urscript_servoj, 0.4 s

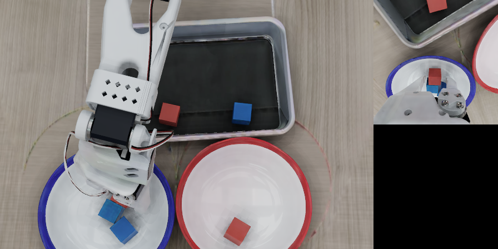R joints 13 54 -52 76 79, 303 -69 28, 20 -8 -98, 44 90 2, 30. Camera 375 -2 628, -24 0 -97, -1 100 0
servoj([0.2261, 0.9433, -0.9149, 1.3196, 1.3753])
rq_move(188)

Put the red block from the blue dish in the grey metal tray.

servoj([0.2257, 0.9509, -0.9154, 1.3019, 1.3833])
rq_move(255)
